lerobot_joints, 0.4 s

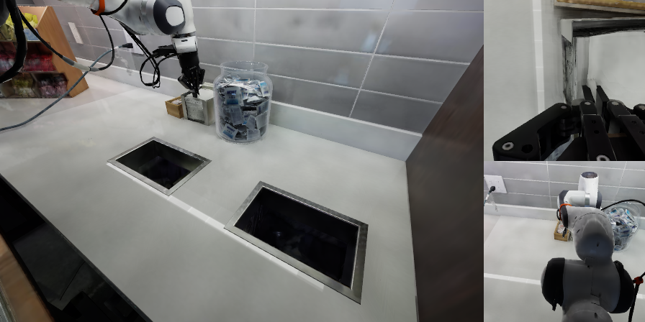R joints -4 48 11 -61 -10 115 94, 796 31 124, 10 0 -100, 99 4 10, 9. Camera 227 -578 403, 66 43 -61, 56 -83 2
{"j1.pos": -4.4, "j2.pos": 48.4, "j3.pos": 11.3, "j4.pos": -60.6, "j5.pos": -10.1, "j6.pos": 114.8, "j7.pos": 93.7, "grip.pos": 10}

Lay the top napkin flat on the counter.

{"j1.pos": -5.0, "j2.pos": 33.9, "j3.pos": 12.7, "j4.pos": -74.1, "j5.pos": -8.6, "j6.pos": 112.3, "j7.pos": 96.0, "grip.pos": 0}
